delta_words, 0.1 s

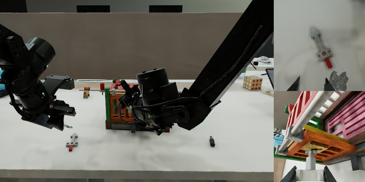R -20 248 594, -38 31 87, 56 83 -5, 34. L -204 270 517, 15 88 45, 95 1 -32, 30. Camera 343, 0 32 95, 100 0 0

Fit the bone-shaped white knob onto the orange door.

R right 1 down 6 tipright 1 close 34 L right 0 tipaway 0 open 1
